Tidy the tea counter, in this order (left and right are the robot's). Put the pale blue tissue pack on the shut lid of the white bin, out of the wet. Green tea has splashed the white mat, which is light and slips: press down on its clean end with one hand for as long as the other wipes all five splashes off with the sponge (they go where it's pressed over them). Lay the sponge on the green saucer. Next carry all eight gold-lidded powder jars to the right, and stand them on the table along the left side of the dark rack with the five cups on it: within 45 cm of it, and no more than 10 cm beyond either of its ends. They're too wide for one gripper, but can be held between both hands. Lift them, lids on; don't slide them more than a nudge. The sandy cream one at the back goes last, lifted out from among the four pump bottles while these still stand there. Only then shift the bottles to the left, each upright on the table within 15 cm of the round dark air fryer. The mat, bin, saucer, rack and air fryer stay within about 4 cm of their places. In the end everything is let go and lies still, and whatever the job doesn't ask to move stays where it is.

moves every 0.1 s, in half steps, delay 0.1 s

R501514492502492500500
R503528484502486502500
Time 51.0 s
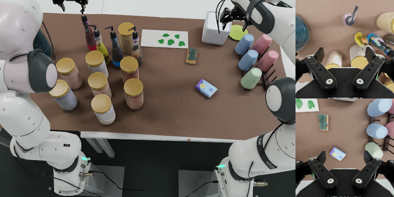C564 R599698432498600496600501490088e609631315 L417692455499600502600501501087e409636335

R500554472506474502500
R497572458508466503500
R494568452508466503500
R490570443508466503500
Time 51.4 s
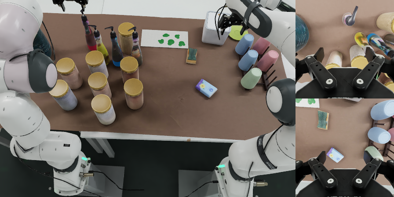C564 R599706431498600497600502502088e609631314 L417692455499600502600501501087e409636335

R484570443510464505500
R480574443510464505500
R476578444510464505500
R474580444511464507500
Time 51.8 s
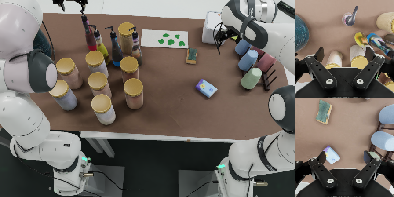C564 R598718426498600500598502520088e609630308 L417692455499600502600501501087e409636335

R472582446511464507500
R479556455509474507500
R478552453508474505500
R474554452509472507500
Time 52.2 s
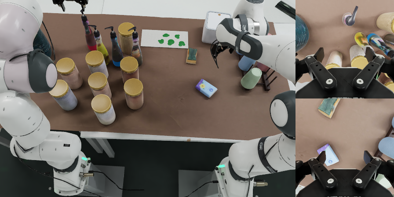C564 R595731421497600503593502536088e608629305 L417692455499600502600501501087e409636335

R470564446511466507500
R467568436511464507500
R469568430511464507500
R468562426511464507500
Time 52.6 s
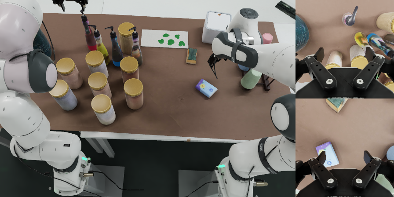C564 R591742415494600505586502551088e608629303 L417692455499600502600501501087e409636335

R470552424510466505500
R474540426510470505500
R477526432508474505500
R479516439508478505500
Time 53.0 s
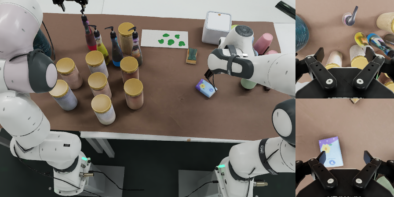C564 R587752407492599507576501565088e608629300 L417692455499600502600501501087e409636335

R484510449508482505500
R489502463506488506500
R492498469506490506500
R492496473504492506500
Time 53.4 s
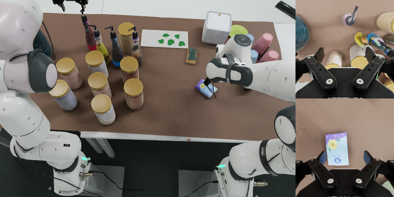C564 R585756401491599508570501571088e608629297 L417692455499600502600501501087e409636335

R492496473504492504500
R490496471504492504500
R490496471506492504500
R490496471506492506500
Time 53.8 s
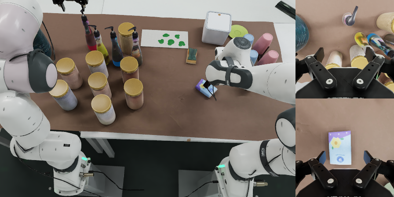C564 R584757398490599508568501574088e608629295 L417692455499600502600501501087e409636335

R492494475504494506500
R497492480504496506500
R497490486504498504500
R497488488504498504500
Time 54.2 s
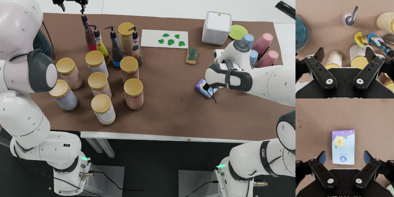C564 R583758396490599509566500575088e609629294 L417692455499600502600501501087e409636335

R497488488
R497488488
R499490490
R499492492
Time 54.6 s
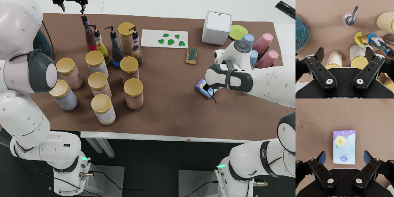C564 R583757395489599509565500576088e609629292 L417692455499600502600501501087e409636335

R502496496
hold
hold
R498504504
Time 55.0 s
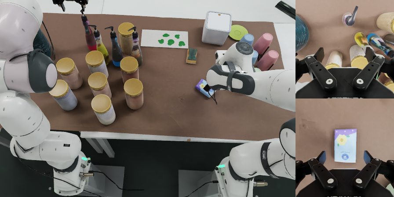C564 R583756394488599511565500576088e609629290 L417692455499600502600501501087e409636335

R498504504
R498504504
R498504504
R498504504
R498504504
R498504504
R496518506
R497534508498502500500
R495550508
R495556508
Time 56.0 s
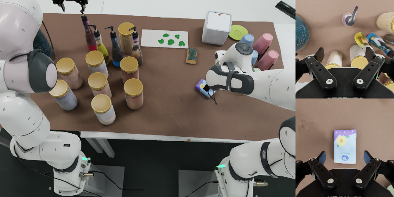C564 R583758395488599511566500575088e609629292 L417692455499600502600501501087e409636335

R494554506
R494546506
R494536504
R496526504
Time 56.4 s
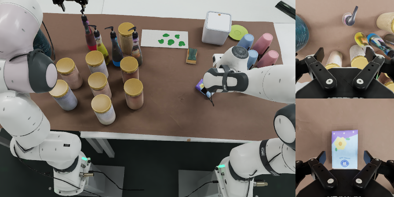C564 R582765396488599510566500575088e608629299 L417692455499600502600501501087e409636335

R496522504
R494520504
R494522504
R494522504
